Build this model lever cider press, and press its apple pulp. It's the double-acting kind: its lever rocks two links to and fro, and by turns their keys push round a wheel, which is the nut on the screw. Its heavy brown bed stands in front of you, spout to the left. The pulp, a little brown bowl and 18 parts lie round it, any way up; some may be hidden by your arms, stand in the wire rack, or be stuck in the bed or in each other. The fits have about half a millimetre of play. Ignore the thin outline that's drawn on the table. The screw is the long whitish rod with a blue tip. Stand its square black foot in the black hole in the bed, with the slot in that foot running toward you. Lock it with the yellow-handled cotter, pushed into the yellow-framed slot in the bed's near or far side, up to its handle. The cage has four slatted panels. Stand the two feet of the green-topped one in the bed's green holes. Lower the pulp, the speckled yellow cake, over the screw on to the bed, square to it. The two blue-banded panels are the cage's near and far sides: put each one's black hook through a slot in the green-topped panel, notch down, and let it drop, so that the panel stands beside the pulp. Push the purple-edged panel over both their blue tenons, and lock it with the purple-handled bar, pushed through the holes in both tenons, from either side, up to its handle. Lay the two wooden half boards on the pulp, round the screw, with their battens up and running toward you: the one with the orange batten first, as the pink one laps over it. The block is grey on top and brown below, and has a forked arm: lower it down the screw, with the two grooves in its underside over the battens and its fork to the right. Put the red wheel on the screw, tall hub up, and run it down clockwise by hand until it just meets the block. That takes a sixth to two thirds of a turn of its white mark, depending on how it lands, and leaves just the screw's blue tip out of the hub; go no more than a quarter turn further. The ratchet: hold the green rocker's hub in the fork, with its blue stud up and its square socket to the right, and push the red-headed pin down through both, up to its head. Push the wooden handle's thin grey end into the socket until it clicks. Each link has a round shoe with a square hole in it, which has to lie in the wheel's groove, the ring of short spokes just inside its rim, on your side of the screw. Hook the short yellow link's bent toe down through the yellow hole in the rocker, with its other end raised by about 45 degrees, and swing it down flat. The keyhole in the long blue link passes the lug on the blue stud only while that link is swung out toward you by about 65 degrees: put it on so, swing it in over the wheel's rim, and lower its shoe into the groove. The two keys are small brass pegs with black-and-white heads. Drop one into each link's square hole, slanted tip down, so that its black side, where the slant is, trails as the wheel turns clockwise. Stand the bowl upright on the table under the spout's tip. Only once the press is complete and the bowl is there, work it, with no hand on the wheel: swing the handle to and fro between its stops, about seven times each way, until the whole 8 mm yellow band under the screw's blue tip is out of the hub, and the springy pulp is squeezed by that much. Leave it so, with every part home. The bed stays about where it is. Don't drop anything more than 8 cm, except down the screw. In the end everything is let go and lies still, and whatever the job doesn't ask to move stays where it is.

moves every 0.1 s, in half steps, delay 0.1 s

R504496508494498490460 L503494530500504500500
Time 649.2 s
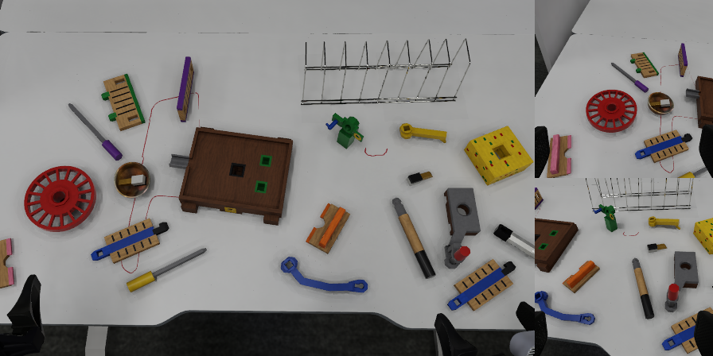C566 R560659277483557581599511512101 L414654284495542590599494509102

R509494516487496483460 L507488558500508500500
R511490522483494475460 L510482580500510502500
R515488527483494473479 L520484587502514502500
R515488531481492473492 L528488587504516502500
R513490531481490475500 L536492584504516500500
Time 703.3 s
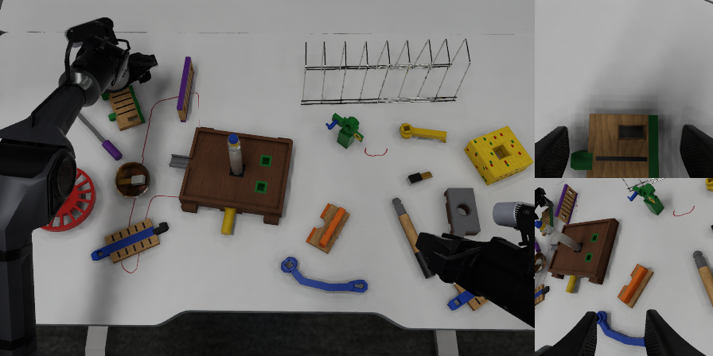C566 R549661301454566559585552508033 L421714396480586547590498543075

L494512510
L496508508
L498504506
L498504506
L498504506
L498504506
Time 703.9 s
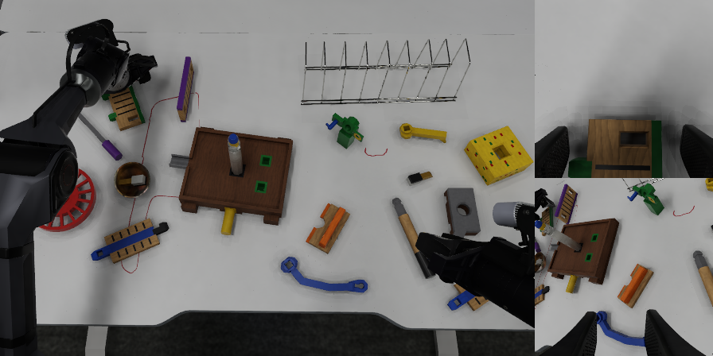C566 R549661301454566559585552508033 L421715396480586547590497543075

L498504504
hold
hold
hold
hold
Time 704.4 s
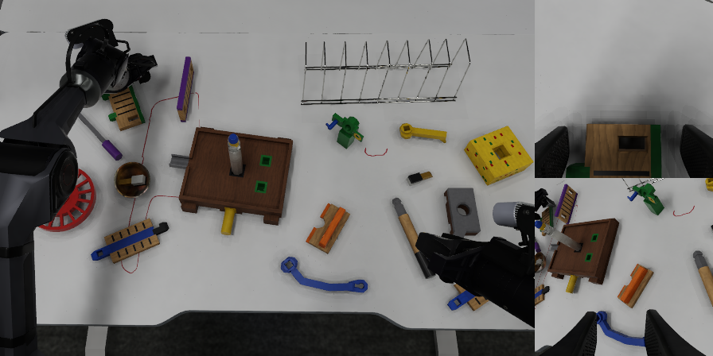C566 R549661301454566559585552508033 L421716397481586548591497542075

hold
R510490510503494486500 L500500500498500500460
R523478521507486470500 L500500500498500500460
R534470533508482460500 L500500498500500500460
R538470540508482454500 L500500496498498498460
R538472544510480452500 L500478494498498498460
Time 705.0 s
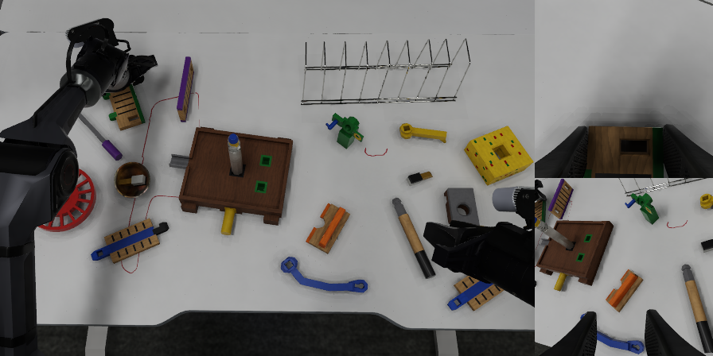C566 R552657305459571558591539516033 L421716397481586548591497541050

R538472546510482454500 L500456494498498498460
R534474546510484457500 L521438487498502490490
R528474545510484459500 L543426484499506482490
R522480537508486466500 L551430484501506480490
R520482537509488468500 L561442477499508476490
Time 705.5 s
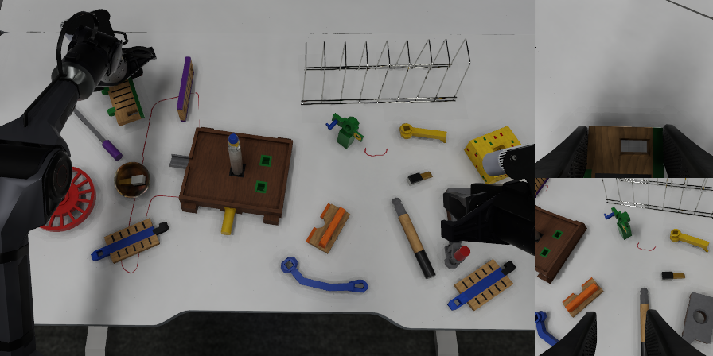C566 R557652314474577558595508532033 L425706396487587547591491541050

R518482539509488470500 L569452467495510474490
R516482541511488469500 L576456462495514472490
R514482543511486469500 L582454460495514470490
R512484545511486467500 L586452460495516468490
R510482544511486469500 L582454460497516470490
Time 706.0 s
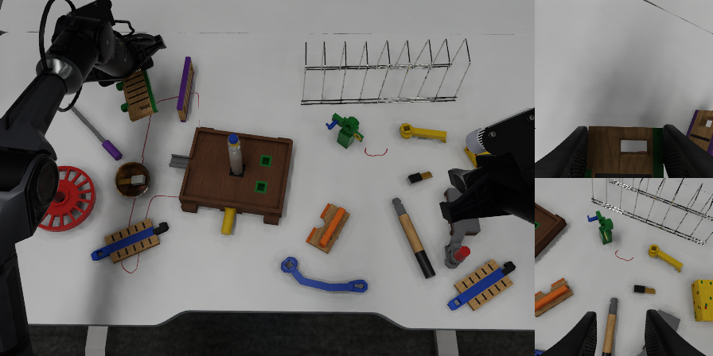C566 R559650322483579559590489541033 L437696390506589545590476535050

R506482544511486469500 L582456456497516470490
R504484544513484469500 L584456454497516468490
R502484544513484469500 L580460454495516470490
R498486544513484469500 L580458452495516470490
R494486546513482467500 L580456448497516468490
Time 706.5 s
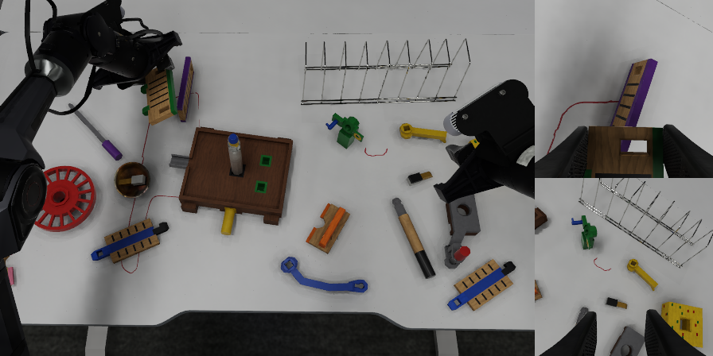C566 R559648330490578562582471549033 L450689383526587542587460529050

R492488542511484469500 L576458448497516470490
R488490543511482469500 L576458446497516468490
R484490543513482471500 L577458442497516468490
R486490541513482473500 L572462445497516470490
R476492545513480469500 L552472462497510478490
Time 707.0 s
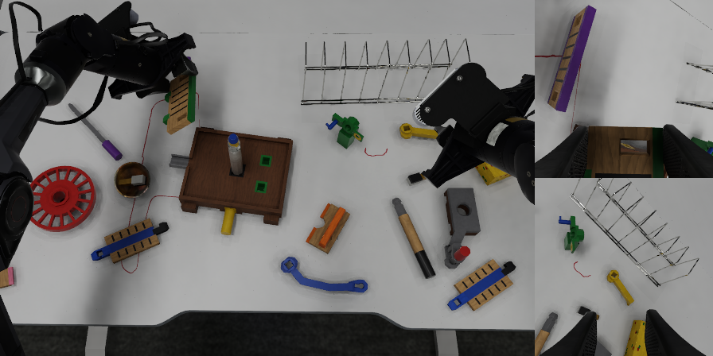C566 R556648338497576565567454558033 L464681373547580537579443523050

R468494550514474465500 L531482479497506488490
R458498550516470463500 L517490487500504494490
R452500550516470463500 L514494489
R444500547516468463500 L514494491
R440502545516468463500 L514492491
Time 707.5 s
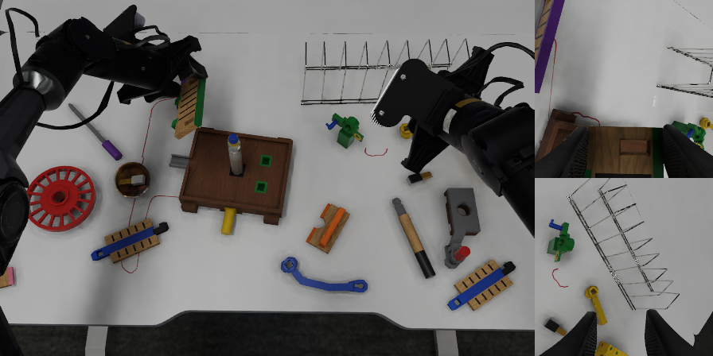C566 R548650347500571570542437565033 L468679370553577535576439521050

R434502541516466465500 L512494493
R430504537518466465500 L508496494
R423504534519464467500 L504498496
R419504530519464469500
R445498521515476479500
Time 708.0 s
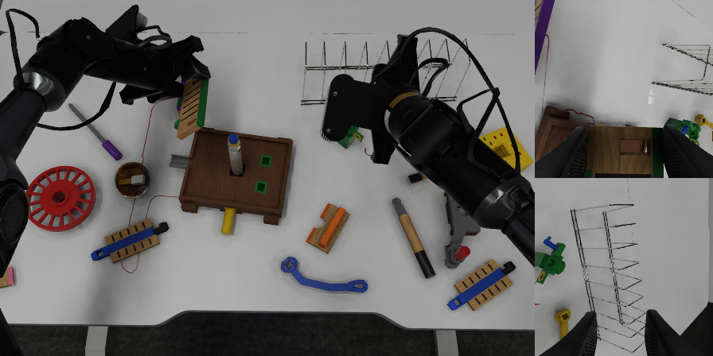C566 R534654354499565576509425565033 L469678370554577535576438520050

R443494517515476481500
R435494517515474481500
R443492515513478483500
R436496511515474483500
R428498509517470481500
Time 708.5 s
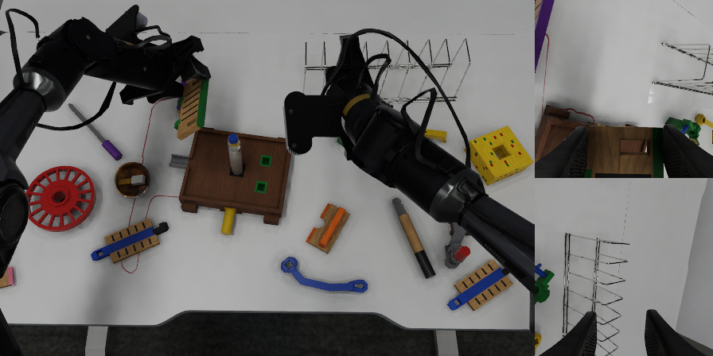C566 R521656357493560580486420558033 L469678369554577535576438520050

R436498509515474483500
R432500503515474483500
R426502501515472483500
R434500499513476485500
R430502495513474485500
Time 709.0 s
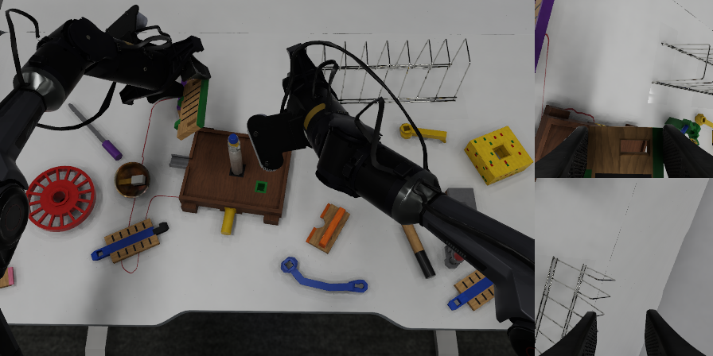C566 R508659358485555582467419548033 L469678369554577535576438520049

R424504493515472483500
R430502493513474485500
R427504489513472485500
R427506485515472485500
R429506485515472485500
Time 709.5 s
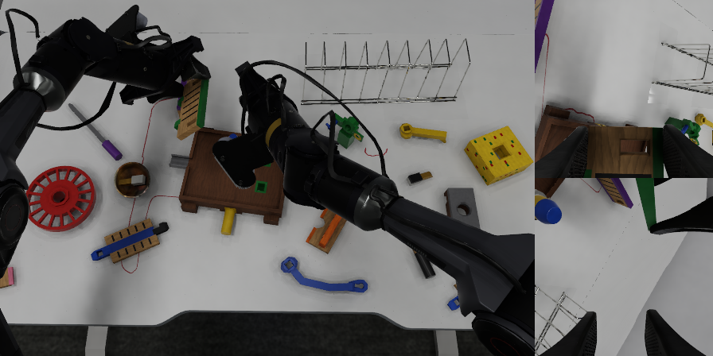C566 R493662356475552582451421535033 L469678369554577535576438520049

R452500490512482491500
R462498492510486494500
R468496491508488496500
R465496490508486496500
R469496489508488496500
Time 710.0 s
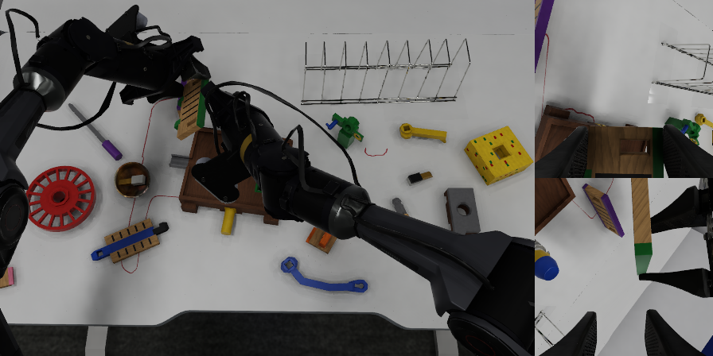C566 R484665354468550581441423524033 L469678369554577535576438520049

R474496493508490496500
R478494495506492498500
R480494495506492498500
R482494495506492498500
R482492495506492498500
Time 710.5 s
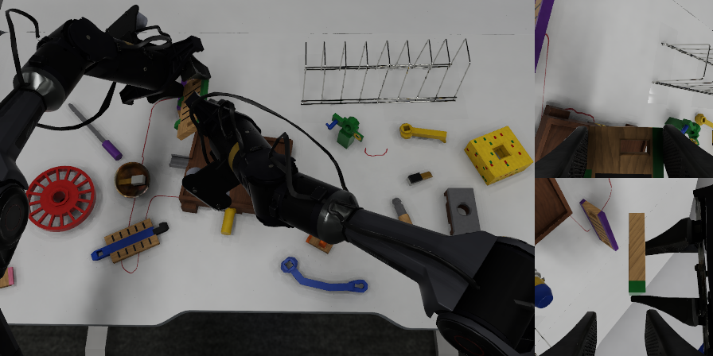C566 R479666352465549580438424519033 L469678369554577535576438520049

R484492497506494498500
R490490498504496500500
R494488500
R496488502
R498488502
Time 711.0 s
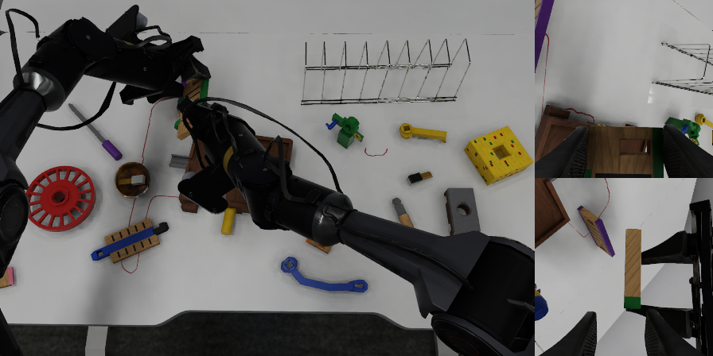C566 R477667351463548579436425516033 L469678369554577535576438520049

R498490500
R498492500
R500494500
R500494500
R500494500
R500496500
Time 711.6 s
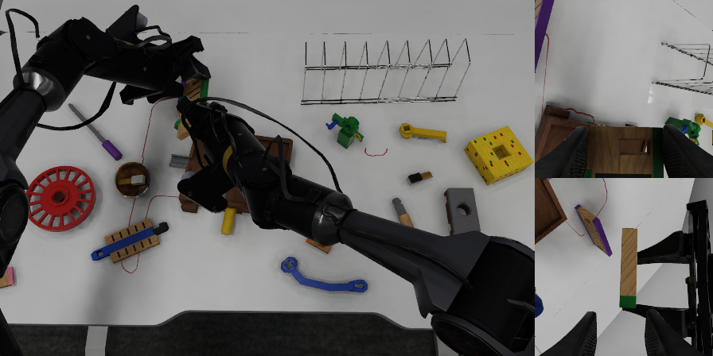C566 R477666352463548580436425515033 L469678369554577535576438520049

hold
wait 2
R494500502
R488504505
R485512517
R485524527498502498500
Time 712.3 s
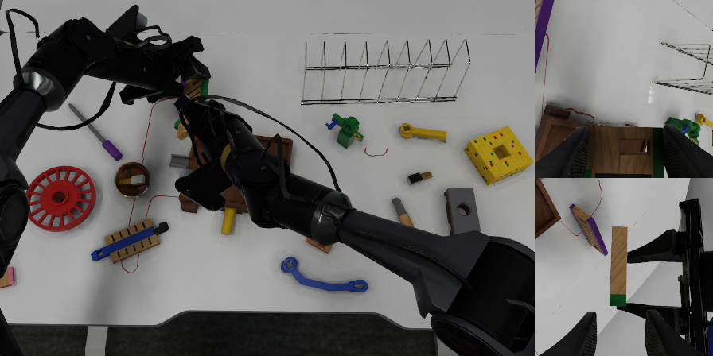C566 R476665352462546580437424514033 L469678369554577535576438520049

R487532529
R493526522
R499524520
R499522520
R499522520
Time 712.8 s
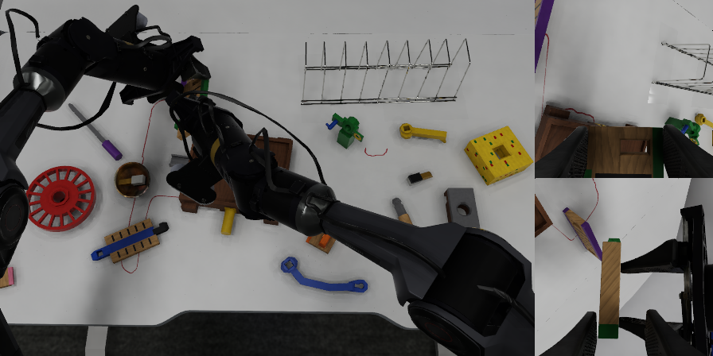C566 R472668356462546580436424514033 L469678369554577535576438520049

R499522520
R499524520
R499524520
R501520516
R504518510
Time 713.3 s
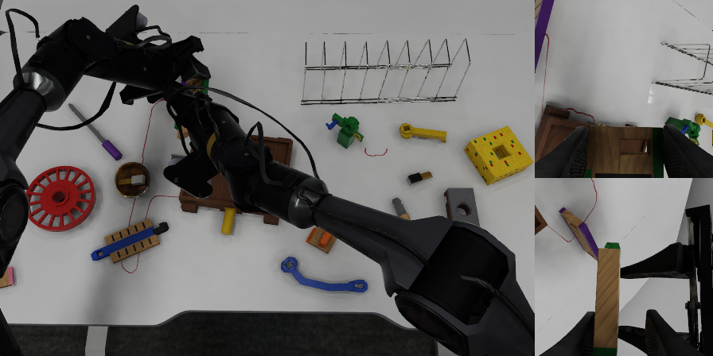C566 R471670359462547580436424514033 L469678369554577535576438520049

R506514508
R506514506
R506514506
R506514506
R504512506
R502508504
hold
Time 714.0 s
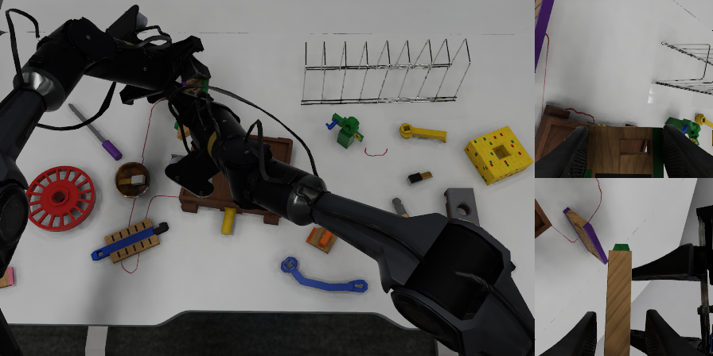C566 R471672360463548580436425515033 L469678369554577535576438520049

hold
hold
hold
R500500500502500500467
R500500500502500500467
R500500500500500500482
